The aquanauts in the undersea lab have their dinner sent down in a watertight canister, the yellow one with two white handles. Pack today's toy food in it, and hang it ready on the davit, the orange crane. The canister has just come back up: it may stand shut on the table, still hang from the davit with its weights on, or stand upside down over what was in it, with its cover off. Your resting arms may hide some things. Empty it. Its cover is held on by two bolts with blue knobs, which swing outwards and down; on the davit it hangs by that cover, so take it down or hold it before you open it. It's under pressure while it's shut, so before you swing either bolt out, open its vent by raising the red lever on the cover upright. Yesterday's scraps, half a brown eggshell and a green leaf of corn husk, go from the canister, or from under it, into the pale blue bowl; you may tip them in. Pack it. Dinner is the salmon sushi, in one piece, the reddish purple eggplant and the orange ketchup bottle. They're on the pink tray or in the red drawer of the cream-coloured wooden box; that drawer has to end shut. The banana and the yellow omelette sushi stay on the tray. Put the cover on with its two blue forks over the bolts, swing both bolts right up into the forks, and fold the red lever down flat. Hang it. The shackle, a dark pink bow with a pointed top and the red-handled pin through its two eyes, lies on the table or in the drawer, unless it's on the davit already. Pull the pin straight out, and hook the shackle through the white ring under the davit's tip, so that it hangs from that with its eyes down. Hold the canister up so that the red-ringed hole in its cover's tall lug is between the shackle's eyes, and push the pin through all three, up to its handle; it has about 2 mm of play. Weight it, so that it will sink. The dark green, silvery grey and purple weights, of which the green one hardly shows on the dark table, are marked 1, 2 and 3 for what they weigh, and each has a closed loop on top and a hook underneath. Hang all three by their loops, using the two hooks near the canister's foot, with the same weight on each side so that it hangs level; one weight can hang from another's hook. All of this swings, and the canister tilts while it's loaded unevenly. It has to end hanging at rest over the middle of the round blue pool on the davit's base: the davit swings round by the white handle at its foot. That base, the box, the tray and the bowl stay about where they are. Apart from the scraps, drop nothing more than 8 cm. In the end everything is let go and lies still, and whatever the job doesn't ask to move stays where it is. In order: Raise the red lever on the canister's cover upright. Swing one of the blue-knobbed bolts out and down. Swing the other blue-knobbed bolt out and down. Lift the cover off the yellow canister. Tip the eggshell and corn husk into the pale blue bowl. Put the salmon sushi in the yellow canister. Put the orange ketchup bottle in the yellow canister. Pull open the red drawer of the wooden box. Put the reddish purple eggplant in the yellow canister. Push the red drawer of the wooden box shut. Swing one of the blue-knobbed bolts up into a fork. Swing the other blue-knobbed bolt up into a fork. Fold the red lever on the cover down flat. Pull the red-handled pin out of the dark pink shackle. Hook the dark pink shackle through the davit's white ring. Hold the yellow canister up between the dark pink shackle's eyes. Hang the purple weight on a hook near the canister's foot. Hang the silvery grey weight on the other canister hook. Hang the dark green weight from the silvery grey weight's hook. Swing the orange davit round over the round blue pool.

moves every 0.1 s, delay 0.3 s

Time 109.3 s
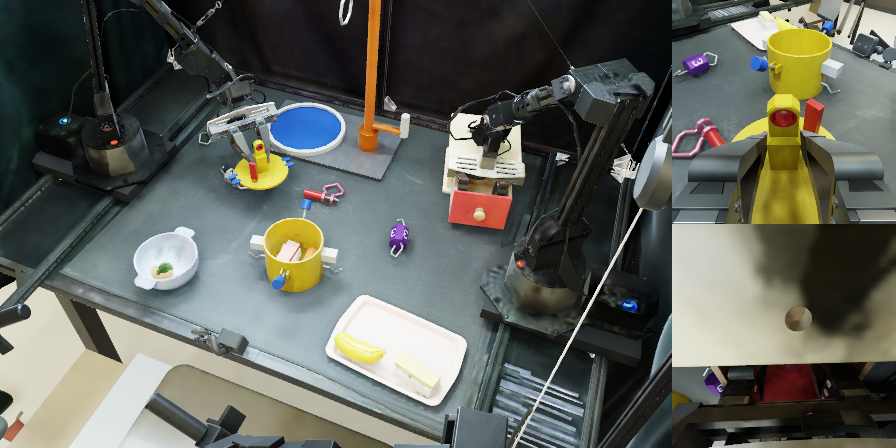C548 R573731472500600499598500482041 L461711486541539418589501545024

R497497500
R497498501
R497498501
R497497501
R497497501
